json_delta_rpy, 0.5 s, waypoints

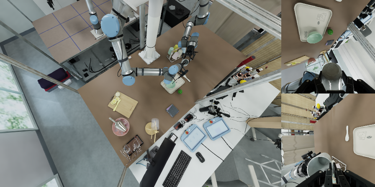R 527 -15 338, -6 82 -57, -5 -57 -82, 9. L 522 49 335, 48 -80 -35, 85 34 40, 64. Camera 701 -768 1222, -23 19 -95, 64 77 0

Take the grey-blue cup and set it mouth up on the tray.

{"right": {"position": {"x": -0.6, "y": -0.6, "z": -1.2}, "rotation": {"roll": -0.2, "pitch": 0.3, "yaw": 0.3}, "grip": 0.00}, "left": {"position": {"x": 0.3, "y": -0.5, "z": 0.6}, "rotation": {"roll": -0.1, "pitch": 0.1, "yaw": 0.0}, "grip": 1.00}}
